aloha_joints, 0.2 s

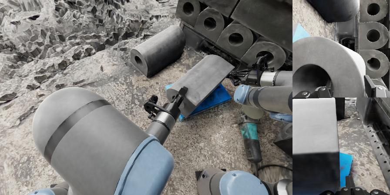R joints -112 -108 -131 -2 127 -48, 497 -481 101, 60 40 -69, 57 -82 1, 1. L joints -133 -125 -131 61 95 -91, 380 -199 163, 76 -59 -26, 19 -17 97, 52. Camera 67 11 755, 45 -7 -89, -8 -100 4
[-2.321, -2.186, -2.288, 1.069, 1.661, -1.581, 0.59, -1.960, -1.886, -2.285, -0.027, 2.211, -0.834, 0.01]

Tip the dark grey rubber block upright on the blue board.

[-2.320, -2.187, -2.305, 1.076, 1.659, -1.581, 0.13, -1.954, -1.878, -2.299, -0.021, 2.212, -0.828, 0.02]
